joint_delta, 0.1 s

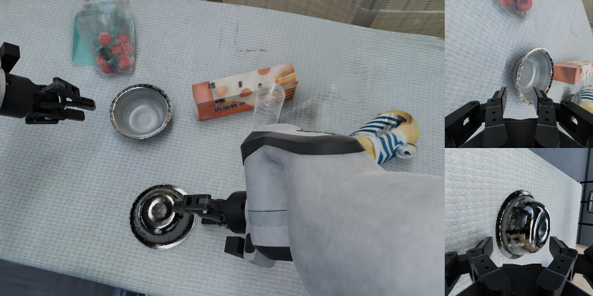R joints 28 21 3 -141 100 135 68, 350 103 49, -8 78 -62, -5 62 79, 76. L joints 17 16 12 -135 -66 128 6, 484 376 100, 35 -59 -73, 37 -63 68, 36. Camera 206 4 785, 37 10 -92, 26 -96 0

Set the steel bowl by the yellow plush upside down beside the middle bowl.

R466417469444431483542494 L500500500500500500500499
